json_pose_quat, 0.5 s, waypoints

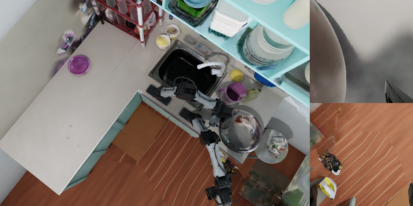R -344 -541 194, -32 -36 -88, -74 67 0, 98. L 114 -329 46, -4 -48 -88, 2 88 -48, 50. Camera -307 -30 1656, 14 10 -98, 58 -81 0
{"right": {"position": [-0.344, -0.541, 0.194], "rotation": [0.226, 0.395, -0.884, 0.104], "gripper": 0.098}, "left": {"position": [0.114, -0.329, 0.046], "rotation": [0.014, -0.015, -0.969, 0.246], "gripper": 0.050}}

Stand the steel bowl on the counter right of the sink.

{"left": {"position": [0.118, -0.311, 0.115], "rotation": [0.005, -0.005, -0.965, 0.262]}}
